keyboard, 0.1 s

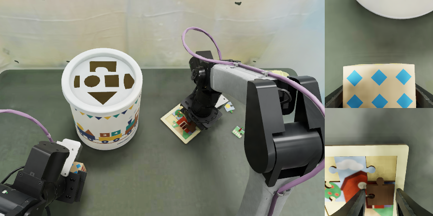R 165 689 363, 0 100 0, 68 1 -73, 32. L -168 675 194, 11 86 49, 98 0 -22, 63. Camera 713, 8 86 51, 100 -10 0

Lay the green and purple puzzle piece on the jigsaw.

R> z8 L> r1 z14
